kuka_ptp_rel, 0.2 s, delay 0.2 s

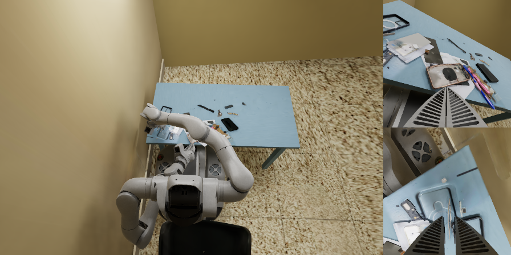R joints 9 25 -116 -50 10 -16 70, 513 201 37, 26 -7 -96, 50 86 7, 20. L joints 125 5 30 -155 -35 47 42, 373 -16 66, 77 -28 -57, 2 -89 46, 0. Camera -196 -41 1354, 48 3 -88, 4 -100 -1

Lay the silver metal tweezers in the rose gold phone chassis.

R: PTP_REL {A1 -2.79, A2 -0.28, A3 2.52, A4 1.01, A5 -4.69, A6 0.23, A7 1.07}
R: GRIP(21.2)
